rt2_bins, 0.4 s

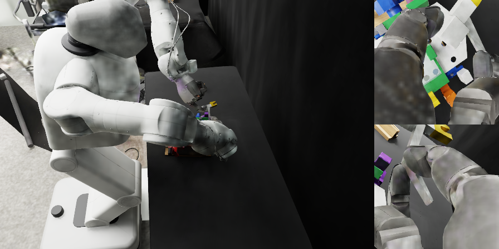R 455 -22 216, -21 97 7, 5 -6 100, 3, tips -39 -89 191, -39 -97 191, -24 -78 97, -5 -82 91, 16 -87 80. L 428 39 267, 70 25 -67, 21 -97 -14, 41, tips -48 70 198, -47 120 198, -25 77 99, -5 79 94, 14 83 85. Camera 259 -829 1058, 8 68 -73, 99 -12 0

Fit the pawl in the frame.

0 128 128 128 128 128 128 255 128 128 128 128 128 128 128 128 128 128 128 128 128 128 128 126 127 117 128 129 128 155 129 130 128 128 128 128 128 128 128 128 128 128 128 128 128
